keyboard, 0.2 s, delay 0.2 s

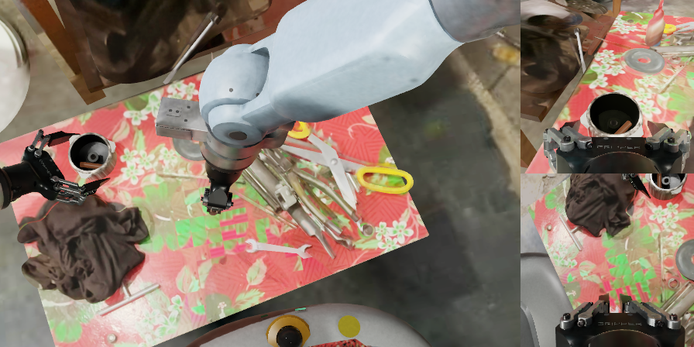R -68 925 197, -17 96 -21, 12 23 97, 15. L -283 1056 313, 62 64 45, 59 0 -81, 95. Camera 1073, 0 97 26, 100 0 0

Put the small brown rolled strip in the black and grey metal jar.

R> x1 L> a14 r20 s10
